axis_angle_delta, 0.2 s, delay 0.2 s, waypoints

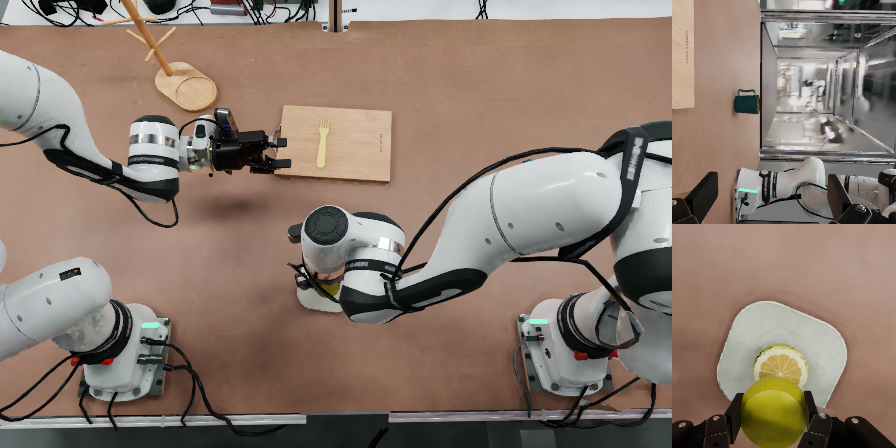R 104 39 83, -3 3 -100, 27 -96 -4, 55. L 381 122 210, 0 -100 0, 0 0 100, 89. Camera -108 18 1029, 36 0 -93, -1 -100 0

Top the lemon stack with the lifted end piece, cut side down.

right position: 1.2 0.0 -1.5; rotation: -0.74 -0.63 -0.22 2.4; gripper: 5.5
left rotation: -0.18 0.78 0.60 0.2
